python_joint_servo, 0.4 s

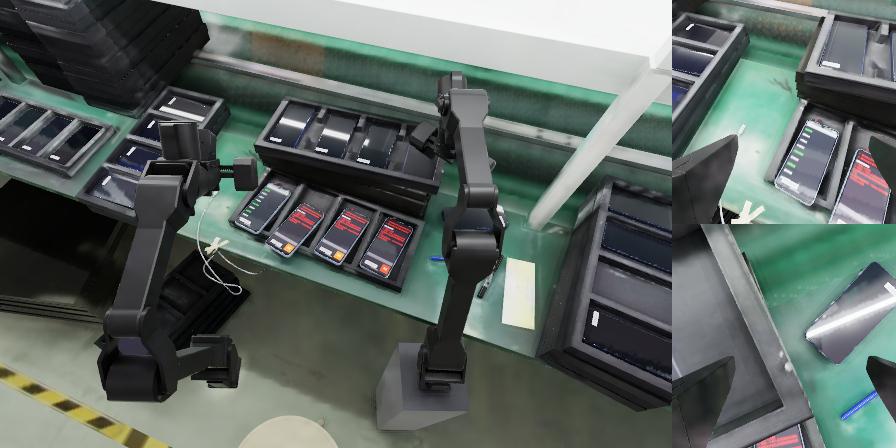R joints -2 114 119 -79 11 39, 430 -280 194, 25 -21 -95, -68 -74 -2, 85. L joints -1 71 74 -44 0 0, 356 226 277, 77 -1 -64, -1 -100 -1, 86. Camera -149 -35 866, 53 2 -85, 1 -100 -2
right.servo_j([-0.037, 1.995, 2.069, -1.373, 0.195, 0.679])
right.gripper.move(0.085)
left.servo_j([-0.010, 1.232, 1.299, -0.765, -0.004, 0.006])
left.gripper.move(0.086)

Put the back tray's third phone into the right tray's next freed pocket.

right.servo_j([0.321, 2.215, 2.318, -1.225, 0.334, 0.607])
